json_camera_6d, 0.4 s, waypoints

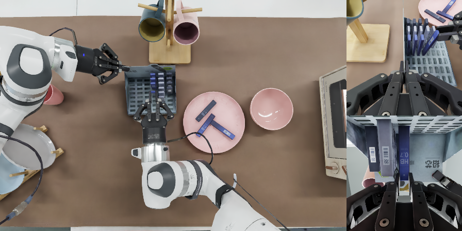R -66 -68 754, -5 -97 25, -100 4 -1, 17. L -159 -154 748, 77 6 63, 2 99 -12, 3. Camera 854, 0 -12 -99
{"right": {"position": [-0.066, -0.068, 0.754], "rotation": [-0.003, 0.247, 0.969, -0.999, 0.044, -0.015], "gripper": 0.017}, "left": {"position": [-0.159, -0.154, 0.748], "rotation": [0.635, -0.101, -0.766, 0.017, 0.993, -0.117], "gripper": 0.003}}

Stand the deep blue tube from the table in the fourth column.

{"right": {"position": [-0.066, -0.082, 0.753], "rotation": [-0.001, 0.381, 0.925, -0.999, 0.034, -0.015], "gripper": 0.031}, "left": {"position": [-0.164, -0.154, 0.751], "rotation": [0.643, -0.105, -0.758, 0.013, 0.992, -0.127], "gripper": 0.000}}
